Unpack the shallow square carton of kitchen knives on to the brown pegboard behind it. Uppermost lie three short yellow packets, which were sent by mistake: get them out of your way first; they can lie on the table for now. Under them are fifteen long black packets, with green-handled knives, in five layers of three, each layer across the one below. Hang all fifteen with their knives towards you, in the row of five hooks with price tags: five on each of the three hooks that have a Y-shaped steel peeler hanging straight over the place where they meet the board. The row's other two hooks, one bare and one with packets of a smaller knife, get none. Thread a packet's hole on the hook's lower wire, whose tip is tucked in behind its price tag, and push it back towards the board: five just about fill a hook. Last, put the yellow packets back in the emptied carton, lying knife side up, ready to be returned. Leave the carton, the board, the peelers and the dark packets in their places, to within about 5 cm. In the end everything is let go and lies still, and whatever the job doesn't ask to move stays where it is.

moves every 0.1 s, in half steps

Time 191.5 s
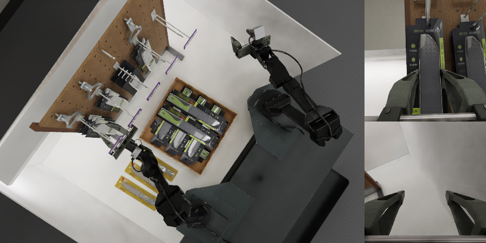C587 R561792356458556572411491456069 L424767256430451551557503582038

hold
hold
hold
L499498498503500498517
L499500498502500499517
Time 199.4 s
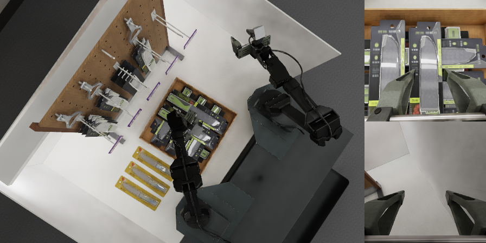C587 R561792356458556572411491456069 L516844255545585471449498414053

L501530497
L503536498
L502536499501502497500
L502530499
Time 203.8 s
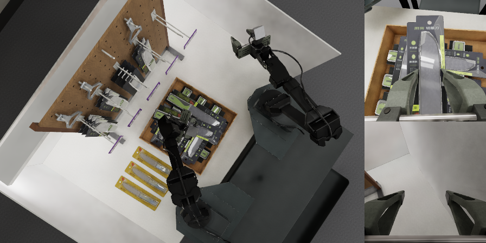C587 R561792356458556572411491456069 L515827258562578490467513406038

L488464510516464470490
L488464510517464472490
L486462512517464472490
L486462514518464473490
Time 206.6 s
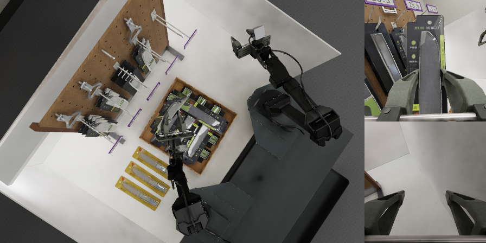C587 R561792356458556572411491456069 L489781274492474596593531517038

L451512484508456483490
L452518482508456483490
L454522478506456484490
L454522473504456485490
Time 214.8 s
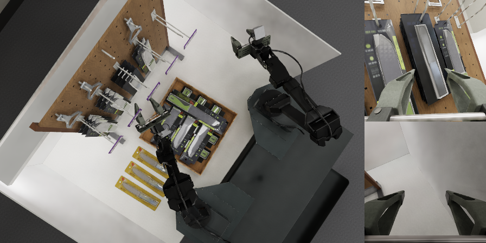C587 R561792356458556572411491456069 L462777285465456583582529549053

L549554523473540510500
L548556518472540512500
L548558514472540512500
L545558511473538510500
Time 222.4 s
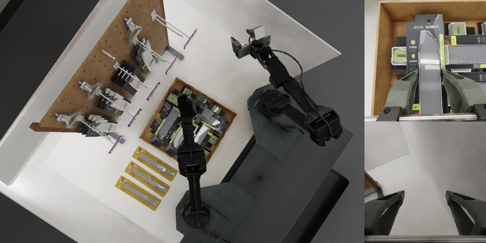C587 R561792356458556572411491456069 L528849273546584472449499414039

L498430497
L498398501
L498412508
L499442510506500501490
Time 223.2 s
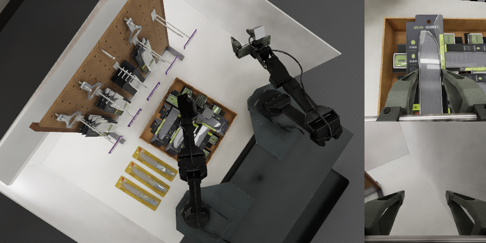C587 R561792356458556572411491456069 L527839272546583469449496414038

L499476513507500500490
L500486507
L501492504
L501496502
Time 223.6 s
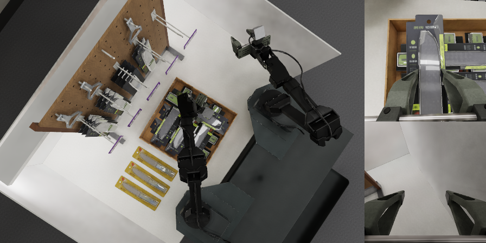C587 R561792356458556572411491456069 L527837273545584471449498414038

hold
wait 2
L497484507504494495490
L496468512508488487490
L488458522516480480490
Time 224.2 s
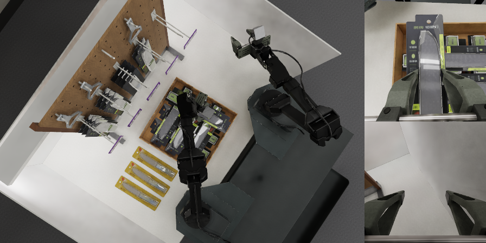C587 R561792356458556572411491456069 L528832275550583476452504413038

L478458524520472475490
L476460525522468471490
L479460526522468471490
L483462525522468471490
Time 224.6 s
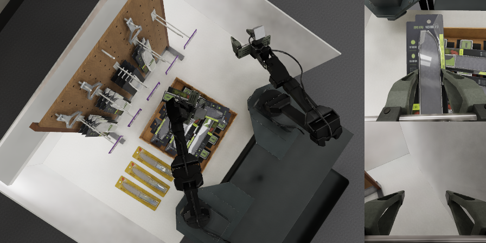C587 R561792356458556572411491456069 L526824280566575497469524408038

L483462525522468471490
L482462527522468471490
L480462528522468471490
L477464527523466473490
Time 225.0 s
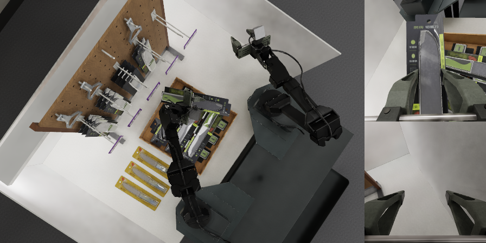C587 R561792356458556572411491456069 L524816286576562520491541409038

L479464526523466473490
L477464527521464474490
L474466527521464474490
L476470525521464474490
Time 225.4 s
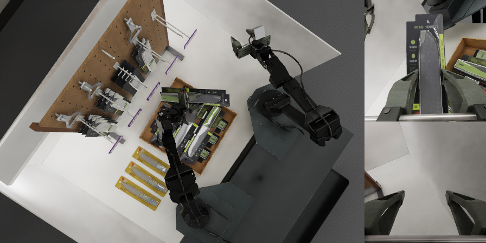C587 R561792356458556572411491456069 L522809291578545544515554417038

L476470525520462475490
L474472527520462475490
L473474525520462475490
L473478525518460476490
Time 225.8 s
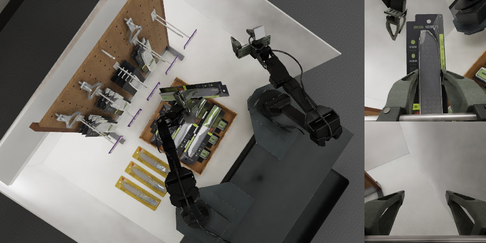C587 R561792356458556572411491456069 L519802296571526565539562432038

L474480522517460475490
L479482523517460475490
L485484524517462475490
L489486524516462477490
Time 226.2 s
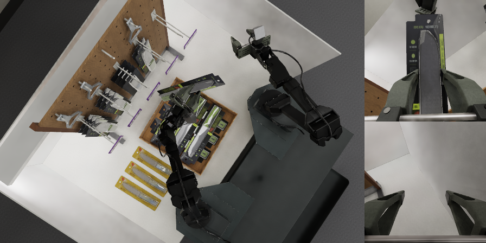C587 R561792356458556572411491456069 L515796301556508583561563453038

L488488522516462477490
L488492522515462478490
L488490522515462476490
L487496520513462477490
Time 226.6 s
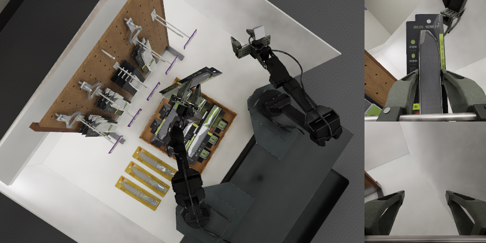C587 R561792356458556572411491456069 L513790306535490593577559477038

L486502519513462477490
L482508519513460480490
L482514517511460481490
L480516513510460479490
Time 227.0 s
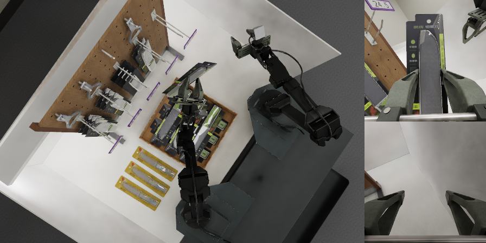C587 R561792356458556572411491456069 L511785309510476597586551504038

L477514513511460481490
L478512510511460481490
L477508508512460482490
L478510503512462482490
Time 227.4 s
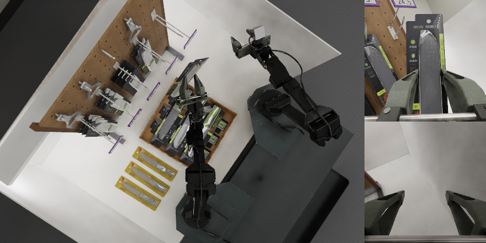C587 R561792356458556572411491456069 L507782311483467593587539530038

L474510500511460481490
L475514495511460481490
L478516493511462481490
L479518490508462480490
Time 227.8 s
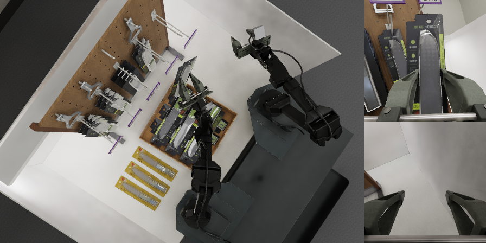C587 R561792356458556572411491456069 L502779309457462582581524554038

L482518488508462480490
L483520485507462478490
L483520482507462478490
L483518482505466478490
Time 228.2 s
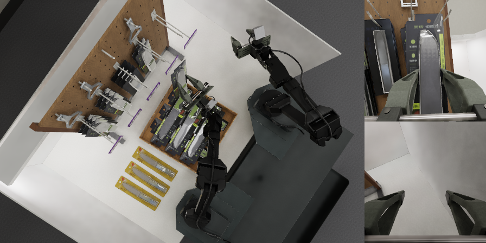C587 R561792356458556572411491456069 L499778305433465566568508573038

L483516485505468478490
L479502497505478489490
L478484510506488501490
L472472519506494513490
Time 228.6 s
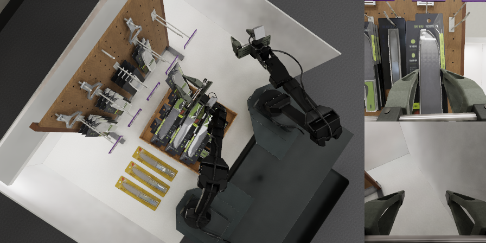C587 R561792356458556572411491456069 L497774304424467555559499581038

L465466523508496519490
L467468522505498518490
L476472518501498516490
L486486514498500511490
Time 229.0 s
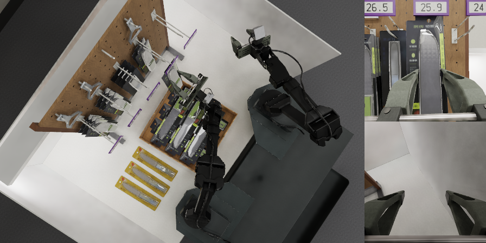C587 R561792356458556572411491456069 L492766307425459552558499582038

L490496514497500507490
L487502513
L486506514
L486510512
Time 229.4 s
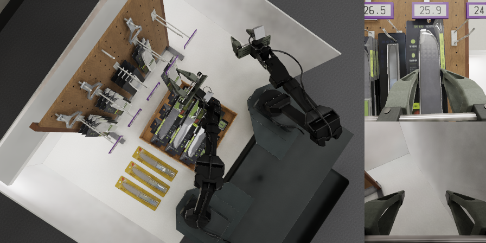C587 R561792356458556572411491456069 L491764308426458552558499582038

L489512509496500505490
L494516509496500505490
L496514508496500505490
L496516508496500505490
L496516508496500505490
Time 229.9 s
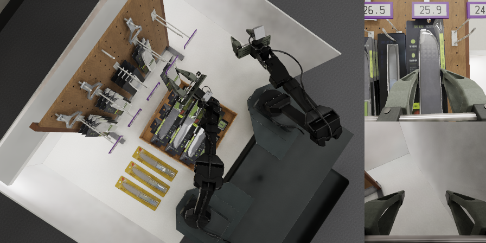C587 R561792356458556572411491456069 L491765308426458552558499582038

L496516508
L496508505
L498504501
hold
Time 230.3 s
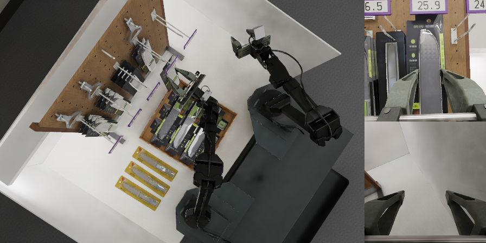C587 R561792356458556572411491456069 L490766309426457552558501582038

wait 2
L497504502499500498490
L493506504
L490504507
L486502507
L484502508
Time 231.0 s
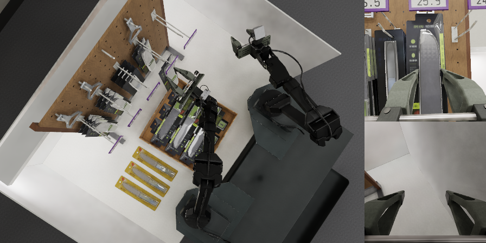C587 R561792356458556572411491456069 L488767310426458553558501582038

L485502510
L483504511
L482510512
L477508515
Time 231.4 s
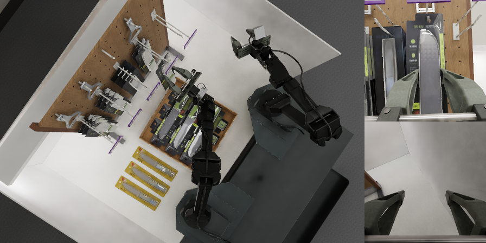C587 R561792356458556572411491456069 L486768312426458553557502582038

L472508519
L468506521503502501490
L468502521504502502490
L463498524505500504490
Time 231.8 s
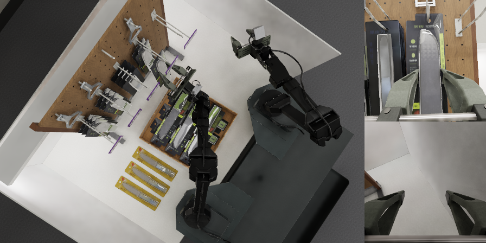C587 R561792356458556572411491456069 L480769316427456552557502582038

L463498527505500504490
L465498523
L470496520
L477498515503502501490
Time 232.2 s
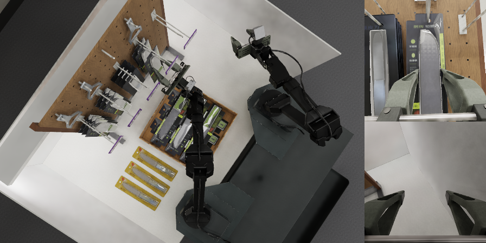C587 R561792356458556572411491456069 L475769320428454552557502582038

L483498514
L485498510
L485496510504500499490
L485500510
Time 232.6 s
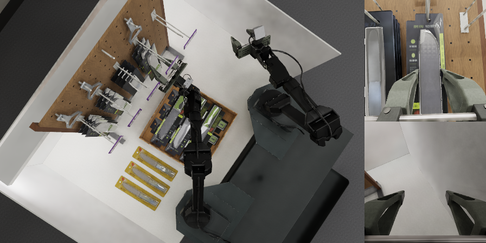C587 R561792356458556572411491456069 L472769321428453551557502582038

L487498509
L487498506
L489498505503502501490
L495500503
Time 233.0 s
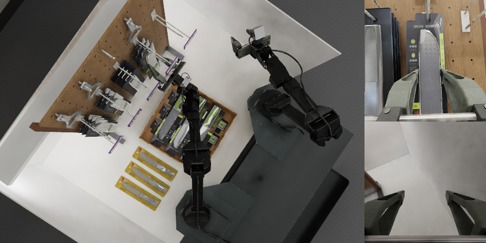C587 R561792356458556572411491456069 L471769323429452551557502582038

L496498501
hold
hold
hold
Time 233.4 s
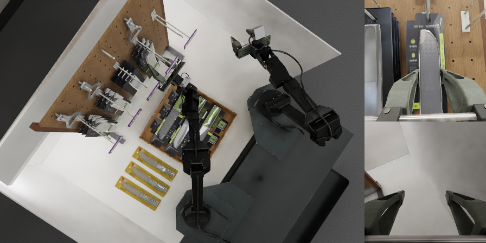C587 R561792356458556572411491456069 L470769323429452551558502582038

hold
hold
hold
L496498498499498498517
L496498498499498498517
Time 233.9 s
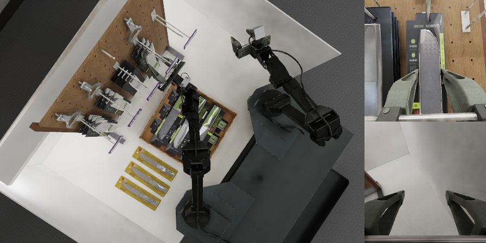C587 R561792356458556572411491456069 L470770323429452551558501582046

L500496500500500500514
L503494501
L504494499
L504496499
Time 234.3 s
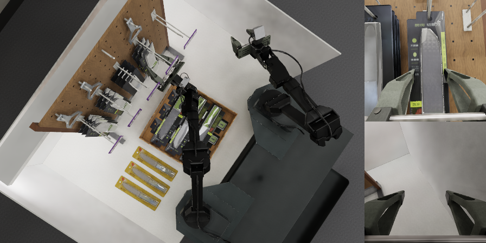C587 R561792356458556572411491456069 L470770323428453551558501582054

L504494499
L521500488
L535502477
L547516462503496491500
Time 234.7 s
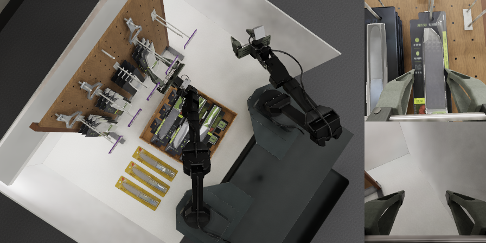C587 R561792356458556572411491456069 L471771320427453550556502583054

L550528452505494482500
L541542446506488472500
L526554442506484465500
L514536460505488475500
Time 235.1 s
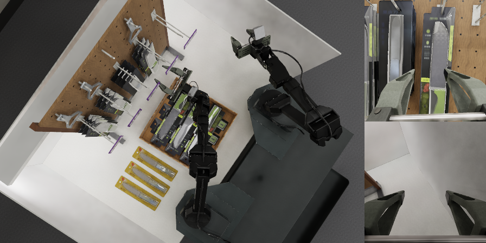C587 R561792356458556572411491456069 L477778311418463543549491586054

L512538456505486475500
L511544447506482470500
L520554439507480464500
L529556438506480462500
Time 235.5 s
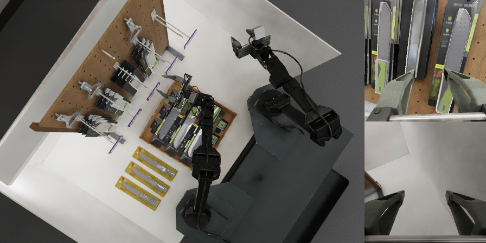C587 R561792356458556572411491456069 L478786302408478531536479591054

L524538460503486476500
L523538458503486476500
L521546448505482471500
L520534461503486479500
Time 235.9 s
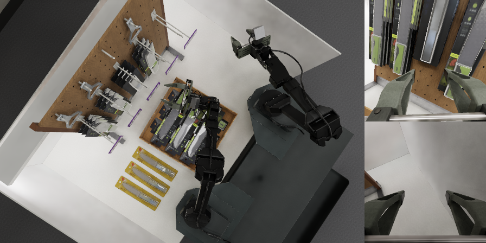C587 R561792356458556572411491456069 L481793294402493521522472593054

L527536458503486476500
L531544449505482471500
L526534459503486479500
L529536457502486477500
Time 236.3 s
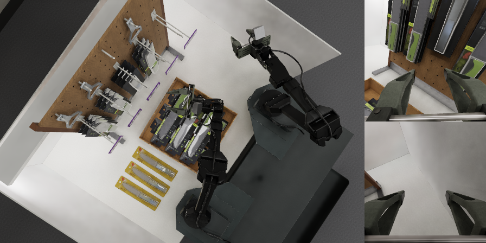C587 R561792356458556572411491456069 L484799287401507511508467594054

L532544447503482472500
L526532459503486479500
L529534457502486477500
L533542449503482472500
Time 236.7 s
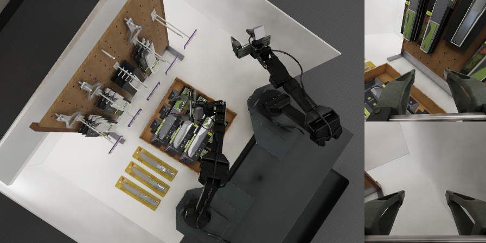C587 R561792356458556572411491456069 L488806279402522501493464593054

L537550440503478465500
L538552439505478463500
L540554440502478463500
L540556440502476463500
